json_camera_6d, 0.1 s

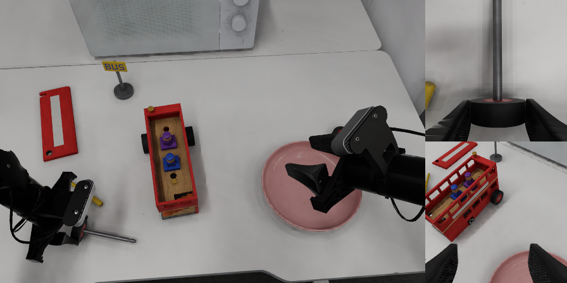R 145 23 536, -64 -15 76, 66 -60 45, 61. L -264 169 673, 25 55 80, -15 84 -53, 46. Camera 693, 0 -53 -85
{"right": {"position": [0.145, 0.023, 0.536], "rotation": [-0.389, -0.786, -0.480, 0.664, -0.600, 0.445], "gripper": 0.061}, "left": {"position": [-0.264, 0.169, 0.673], "rotation": [0.957, -0.010, -0.291, -0.152, 0.835, -0.529], "gripper": 0.046}}

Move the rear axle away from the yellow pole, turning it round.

{"right": {"position": [0.145, 0.023, 0.536], "rotation": [-0.390, -0.786, -0.479, 0.664, -0.601, 0.445], "gripper": 0.060}, "left": {"position": [-0.265, 0.170, 0.677], "rotation": [0.956, -0.011, -0.292, -0.149, 0.842, -0.519], "gripper": 0.040}}
